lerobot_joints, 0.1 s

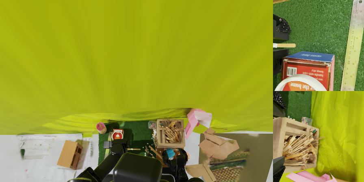R joints 47 -13 2 -118 -8 9 -1, 274 -232 204, 82 10 -57, 13 -99 0, 82. L joints -10 10 -44 -68 128 -30 55, 297 74 17, -1 -15 -99, 100 -1 -1, 21. Camera 59 21 1600, 41 -1 -91, -1 -100 1
{"right_j1.pos": 46.8, "right_j2.pos": -12.9, "right_j3.pos": 2.5, "right_j4.pos": -117.5, "right_j5.pos": -8.2, "right_j6.pos": 8.8, "right_j7.pos": -1.5, "right_grip.pos": 100, "left_j1.pos": -10.4, "left_j2.pos": 9.8, "left_j3.pos": -44.1, "left_j4.pos": -67.8, "left_j5.pos": 127.7, "left_j6.pos": -30.5, "left_j7.pos": 54.7, "left_grip.pos": 26}

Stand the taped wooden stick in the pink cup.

{"right_j1.pos": 46.8, "right_j2.pos": -12.9, "right_j3.pos": 2.5, "right_j4.pos": -117.5, "right_j5.pos": -8.2, "right_j6.pos": 8.8, "right_j7.pos": -1.5, "right_grip.pos": 100, "left_j1.pos": -12.2, "left_j2.pos": 11.2, "left_j3.pos": -47.7, "left_j4.pos": -67.6, "left_j5.pos": 132.0, "left_j6.pos": -32.1, "left_j7.pos": 53.0, "left_grip.pos": 26}
